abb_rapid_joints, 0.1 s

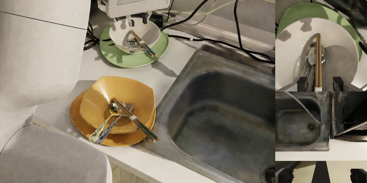R joints -1 -43 -1 -156 0 116 44, 330 -260 354, 5 1 -100, -2 -100 -1, 78. L joints 11 40 7 -94 -10 126 19, 642 422 117, -9 -10 -99, 74 -67 0, 33. Camera -117 7 733, 59 32 -74, 49 -87 1
T_ROB_R: MoveAbsJ [-0.9,-43.2,-0.9,-155.9,0.1,115.8,44.5], vmax, fine, tool0;
T_ROB_R: g_MoveTo 78.0;
T_ROB_L: MoveAbsJ [10.6,39.6,6.5,-93.5,-10.3,125.6,19.3], vmax, fine, tool0;
T_ROB_L: g_MoveTo 33.1;

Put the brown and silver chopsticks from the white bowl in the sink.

T_ROB_L: MoveAbsJ [10.4,42.1,6.2,-95.1,-10.9,129.7,19.7], vmax, fine, tool0;
T_ROB_L: g_MoveTo 34.0;
